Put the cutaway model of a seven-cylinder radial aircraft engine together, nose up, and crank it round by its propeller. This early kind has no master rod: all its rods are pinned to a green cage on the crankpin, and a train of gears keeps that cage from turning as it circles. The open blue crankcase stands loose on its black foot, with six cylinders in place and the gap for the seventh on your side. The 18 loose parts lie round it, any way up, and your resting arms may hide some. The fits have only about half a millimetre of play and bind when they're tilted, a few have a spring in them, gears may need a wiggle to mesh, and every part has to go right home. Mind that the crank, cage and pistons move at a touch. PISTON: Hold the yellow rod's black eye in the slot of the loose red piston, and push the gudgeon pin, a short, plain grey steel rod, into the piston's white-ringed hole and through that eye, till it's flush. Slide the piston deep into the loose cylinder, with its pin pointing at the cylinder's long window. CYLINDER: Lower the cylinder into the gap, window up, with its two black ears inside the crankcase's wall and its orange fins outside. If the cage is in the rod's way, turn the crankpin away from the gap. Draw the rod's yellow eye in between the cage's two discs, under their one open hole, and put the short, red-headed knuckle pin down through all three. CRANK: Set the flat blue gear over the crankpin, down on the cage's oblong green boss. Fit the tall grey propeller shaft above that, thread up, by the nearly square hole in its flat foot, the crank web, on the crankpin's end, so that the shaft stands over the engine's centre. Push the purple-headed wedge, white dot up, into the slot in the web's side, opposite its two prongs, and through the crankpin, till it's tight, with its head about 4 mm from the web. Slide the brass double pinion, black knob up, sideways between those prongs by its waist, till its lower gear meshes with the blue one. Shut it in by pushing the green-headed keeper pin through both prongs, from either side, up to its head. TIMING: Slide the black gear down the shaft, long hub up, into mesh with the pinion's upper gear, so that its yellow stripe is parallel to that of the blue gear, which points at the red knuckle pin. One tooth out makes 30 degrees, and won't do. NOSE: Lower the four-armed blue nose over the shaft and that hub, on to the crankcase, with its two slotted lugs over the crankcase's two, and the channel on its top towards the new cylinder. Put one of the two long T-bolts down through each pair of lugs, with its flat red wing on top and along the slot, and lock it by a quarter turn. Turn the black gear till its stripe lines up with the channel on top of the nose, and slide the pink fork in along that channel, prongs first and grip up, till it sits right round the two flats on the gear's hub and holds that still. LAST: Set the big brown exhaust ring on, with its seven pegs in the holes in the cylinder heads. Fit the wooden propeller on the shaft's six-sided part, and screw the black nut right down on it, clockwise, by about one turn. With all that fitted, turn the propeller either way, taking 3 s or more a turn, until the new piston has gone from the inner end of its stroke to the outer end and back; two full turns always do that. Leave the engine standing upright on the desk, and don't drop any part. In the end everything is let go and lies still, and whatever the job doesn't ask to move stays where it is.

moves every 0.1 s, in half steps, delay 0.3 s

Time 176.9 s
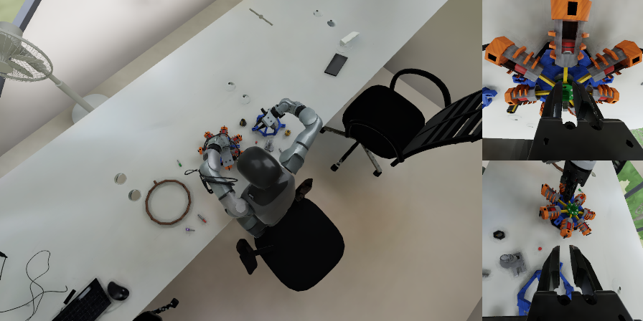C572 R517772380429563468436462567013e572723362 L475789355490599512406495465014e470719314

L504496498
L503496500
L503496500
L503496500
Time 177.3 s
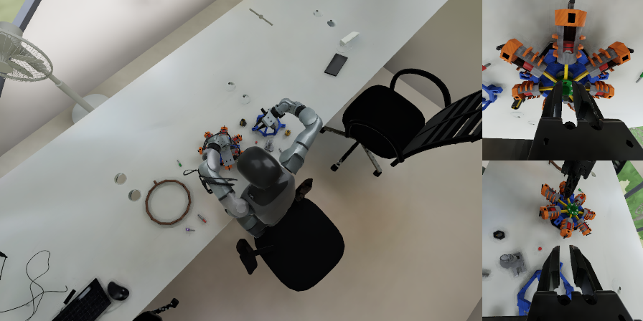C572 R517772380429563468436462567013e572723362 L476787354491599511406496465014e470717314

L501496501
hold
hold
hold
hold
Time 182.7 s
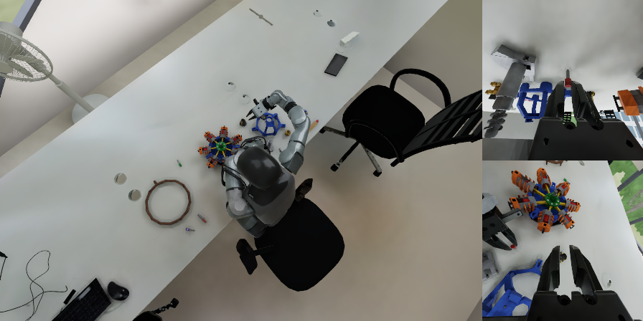C572 R507771393428564475441462572013e562730367 L520802373502586550400500505010e494734322

L500500497500500500491
L501500499500500500490
L501500499500500500492
L500500500499500501492
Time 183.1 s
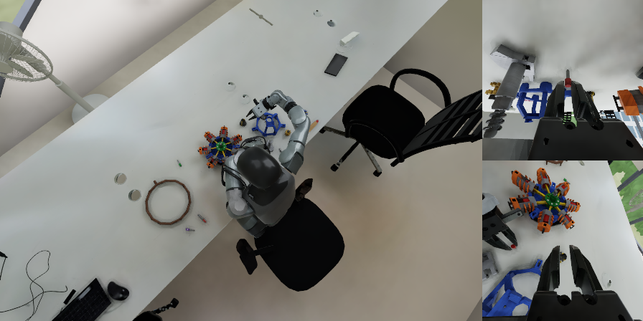C572 R507771393428564475441462572013e562730367 L520802373502587550400500505009e494734322

L501500499500500500492
hold
hold
hold
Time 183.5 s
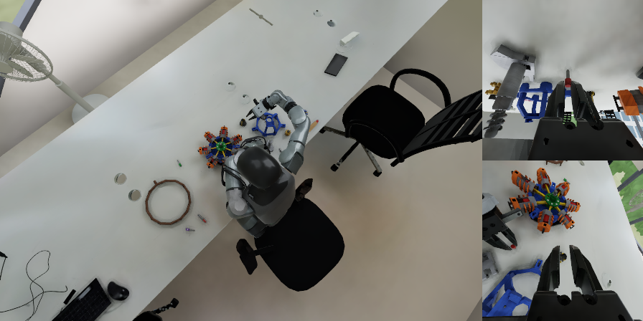C572 R507771393428564475441462572013e562730367 L520802373502587550400499505009e494734322

hold
hold
L497474500
L496448499
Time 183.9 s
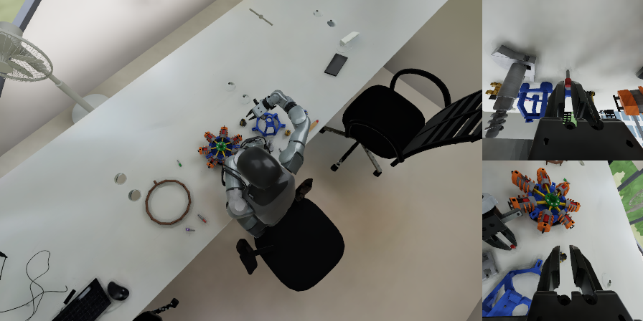C572 R507771393428564475441462572013e562730367 L520802373502586550400499505009e493732323

L487430496499496499492
L484432488497494497492
L476434485498492496492
L474436484498492496492
L470436485498492496492
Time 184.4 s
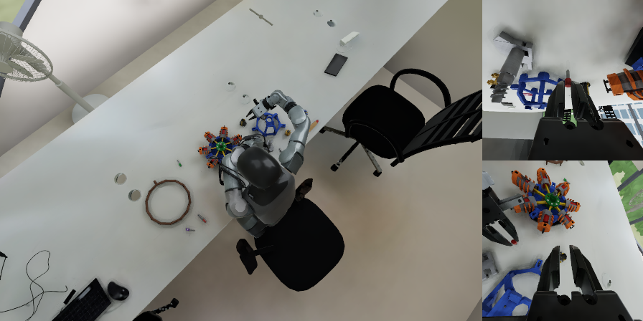C572 R507771393428564475441462572013e562730367 L516792373499586550400497503009e489725322

L467438485498492496492
L446444479500486497492
L429450473500480497492
L402472467500472497492e423486454
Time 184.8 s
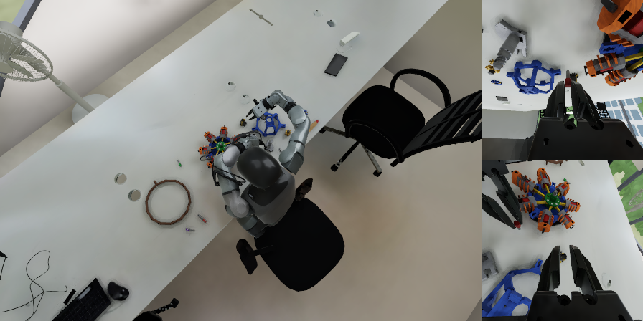C572 R507771393428564475441462572013e562730367 L509781371497587550400498498009e482716319

L387490464500468497492e420502448
L395506469501472499492
L413510475504478501492
L426518479503482503492
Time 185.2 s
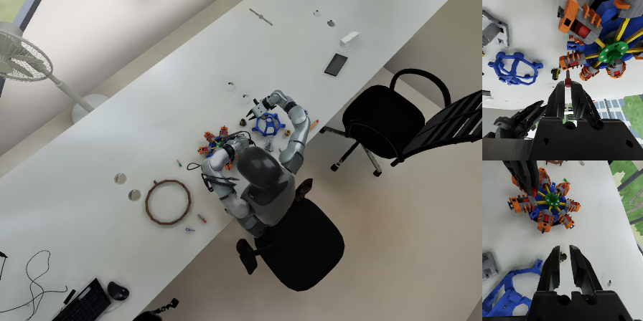C572 R507771393428564475441462572013e562730367 L491776365491588547402500481009e471712312

L430518483503482500492
L459510491501490501492
L482504499
L499498504
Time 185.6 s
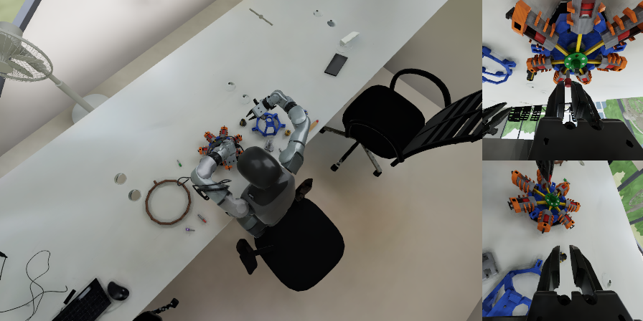C572 R507771393428564475441462572013e562730367 L477778360484587546405499468009e463713306

L500496506
L500496506
L500496506
L500496506
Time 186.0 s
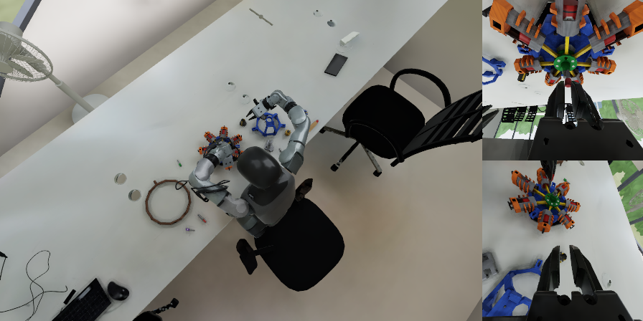C572 R507771393428564475441462572013e562730367 L474779359483587545406499466009e461714305

L502496504
L502498504
hold
hold
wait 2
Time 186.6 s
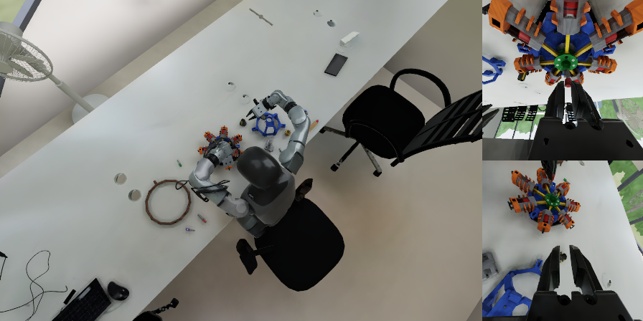C572 R507771393428564475441462572013e562730367 L474779360482587546406499466009e461714305

L500510500
L500520500
L499518499
L496518499
L496518499
L499522499
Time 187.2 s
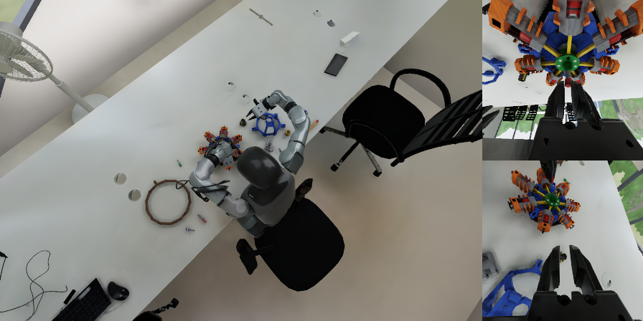C572 R507771393428564475441462572013e562730367 L475781360483587546406499466009e461715305

L499514499
L499514499
L497514497
L497518497
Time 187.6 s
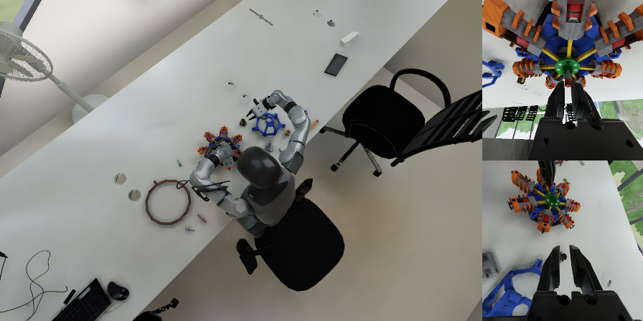C572 R507771393428564475441462572013e562730367 L475783360483587547406499466009e461717306

L497516497
L499514499
L499508499
L497506497
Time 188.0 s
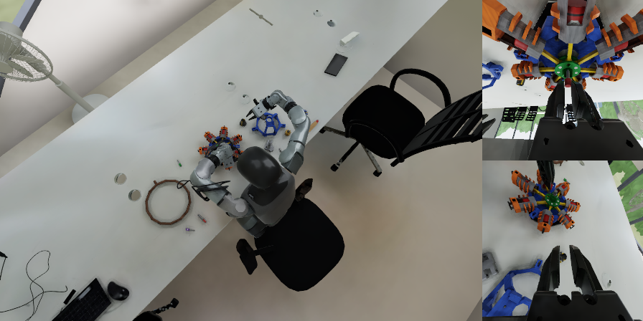C572 R507771393428564475441462572013e562730367 L475785360483587547406499466009e462718306

L497504497
L498504496
L498504496
L498504496
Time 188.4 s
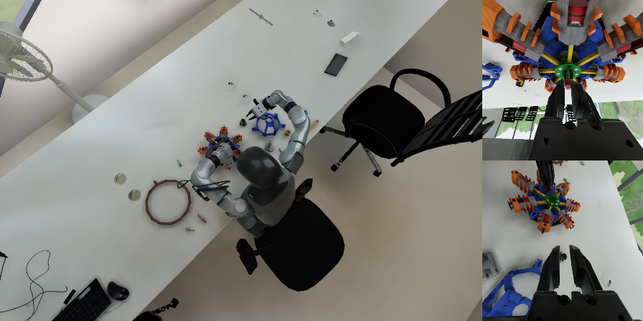C572 R507771393428564475441462572013e562730367 L475786361482587547406499466009e462719307

L500504497
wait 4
L500504500
L500508500
L500508500
L499508501
L497510503
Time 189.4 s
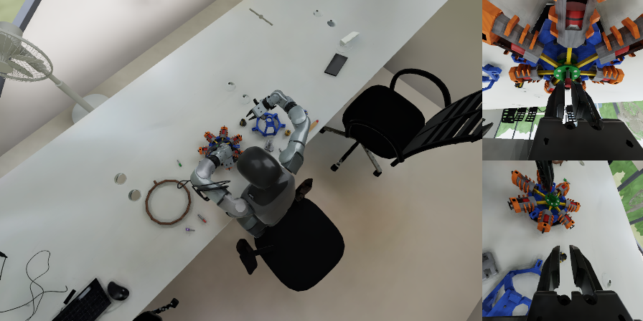C572 R507771393428564475441462572013e562730367 L475787360483587546406499466009e462719307

L499508501
L499508501
L499510501
L499508501
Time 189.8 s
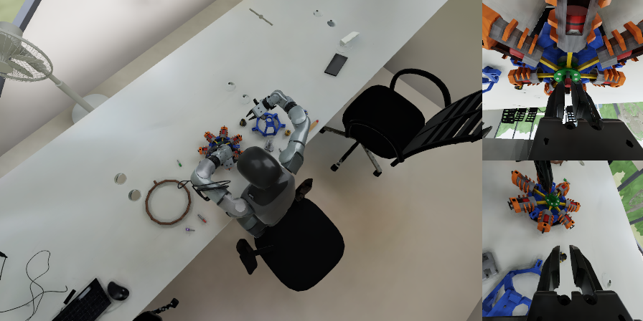C572 R507771393428564475441462572013e562730367 L475788360483587546406499466009e462720307

L499510501
L499510501
L499508501
L499508501
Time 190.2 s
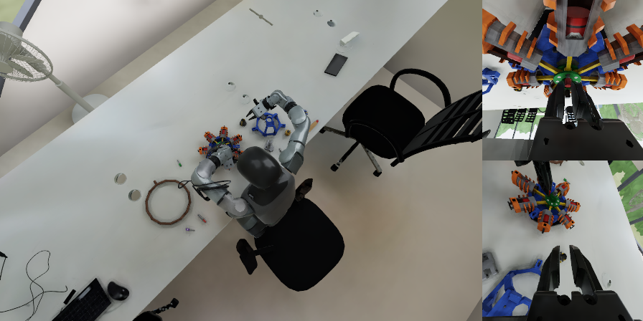C572 R507771393428564475441462572013e562730367 L475790360483587546406499466009e462722308

L499510501
L499508501
L499504501
L499504499
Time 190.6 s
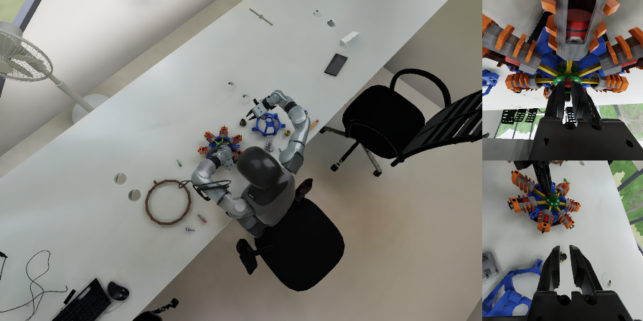C572 R507771393428564475441462572013e562730367 L475792360483587546406499466009e462722308

L500500500
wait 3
L500498497500500500514
L501494496500500500505
L501494496500500500506
L499494499
L499494501
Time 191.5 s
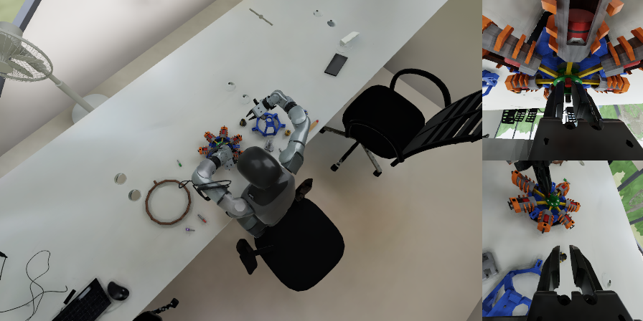C572 R507771393428564475441462572013e562730367 L474791360483587547406499466017e462723308

L497494503
L497494503
L500484497
L503476491
L508468486
L511466483
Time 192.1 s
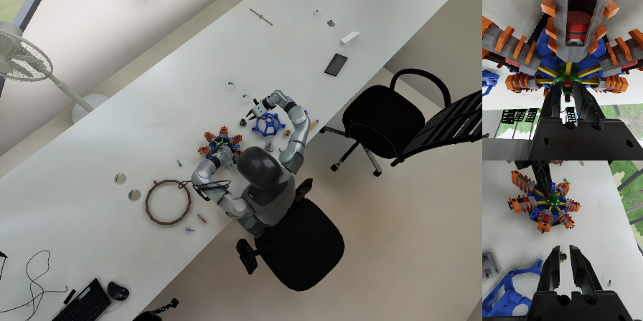C572 R507771393428564475441462572013e562730367 L474791360482587547406499466017e461722307

L510478487
L508490491
L506498497
hold
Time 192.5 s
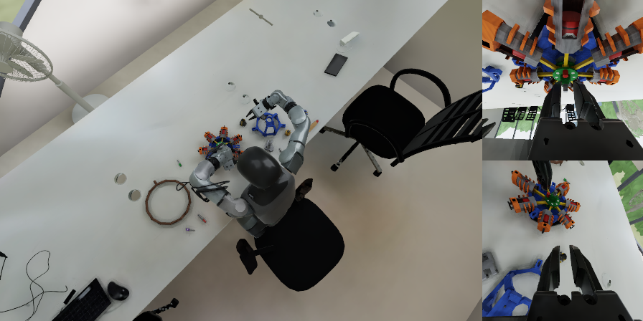C572 R507771393428564475441462572013e562730367 L475785358482586547406498466017e461719305

hold
hold
R518498504499514504500 L486492486504496490500
R536496509496530507500 L472486471509494481500
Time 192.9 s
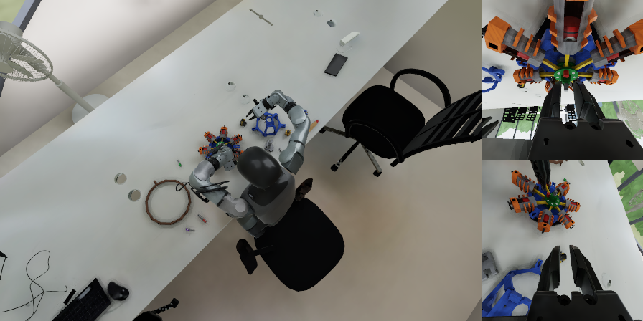C572 R507771393428564475441462572013e563729367 L475785357482587547406499466017e460718304

R550494509493542510500 L462484456512492476500
R544492506490544513500 L465486453512496476500
R545492507490544513500 L463486446513496471500
R546492510492544514500 L460486440515496470500
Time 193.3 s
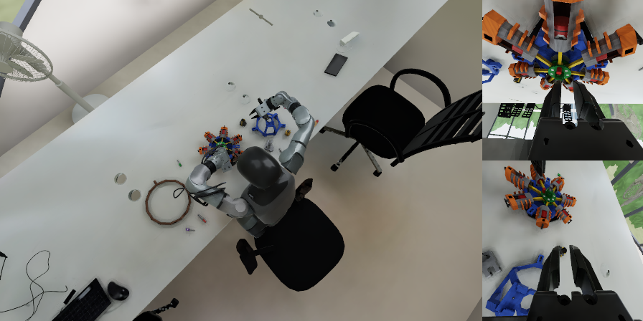C572 R513770395423562486454461580013e568726364 L470782353487585550409509461017e456717296

R548492510493546513500 L456484436515494467500
R550490509493546513500 L457484435516496466500
R543492507492540512508 L456484436516494466500
R536496506493532510508 L455486435515494464500
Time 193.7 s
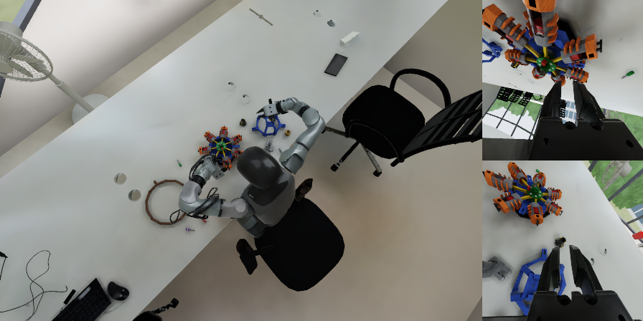C572 R522769397418557505480462590013e575720360 L460778344498581559415529456017e452716279

R534498508495530509522 L453486439513494466500
R538498509494530506518 L455488440512494467500
R543498507494532506526 L459490444511494471500
R545498507494534506517 L459490447509494473500
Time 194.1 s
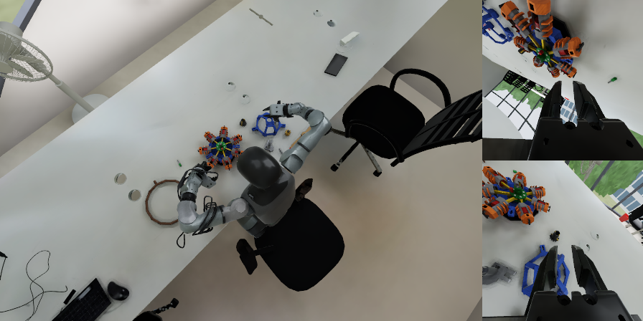C572 R528768399417552521502465593028e578715356 L452774333511572569426552457017e453716264

R553498509493540507509 L475496465504496482500
R558498511492544509500 L488504480500498492500
R563500513492548509500 L501508490
R564500511492550509500 L501508493
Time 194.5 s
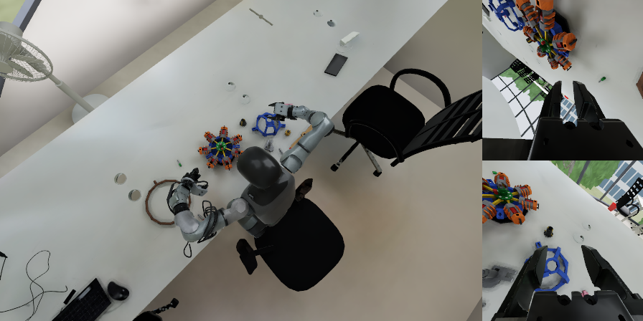C572 R535766401421549536522467592052e578712354 L445771325518565574436565459017e455717258

R567504511492550509500 L503508494
R568508510492550509500 L504508496
R570512511492548509500 L504508496
R571512510492550509500 L503506497
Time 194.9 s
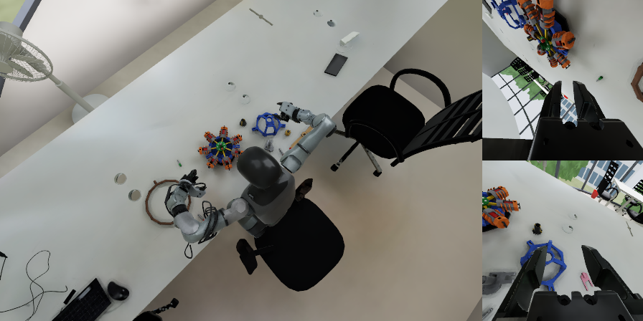C572 R544765403430546555548473583052e579709353 L445770325518564575437566459017e455717257

R574516510490550507500 L500504497
R574522507490550507500
R575526508492550506500
R574530507492550506500
